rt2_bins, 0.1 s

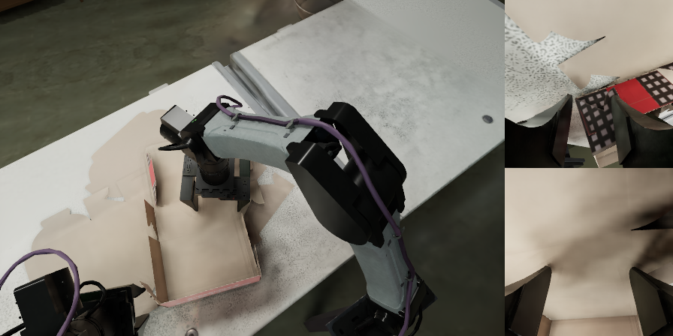R 354 -74 20, 4 1 -100, -55 -84 -3, 86. L 252 145 47, 31 -15 -94, 86 -37 35, 43. Camera 99 -1 685, 39 -25 -89, -54 -84 0

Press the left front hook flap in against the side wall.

0 128 128 128 128 128 128 0 128 127 128 128 128 128 128
